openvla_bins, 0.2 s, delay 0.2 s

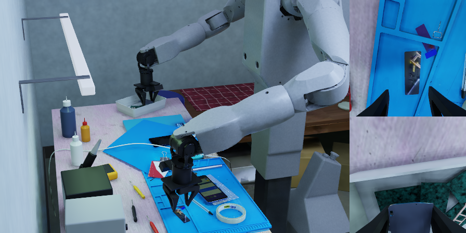R -124 -65 2367, 4 95 32, -82 22 -53, 47. L 17 264 1531, -3 90 44, 87 -20 45, 47. Camera 888, 0 -92 -39

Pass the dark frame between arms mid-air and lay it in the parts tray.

128 129 128 129 129 126 182 130 134 133 128 128 128 132
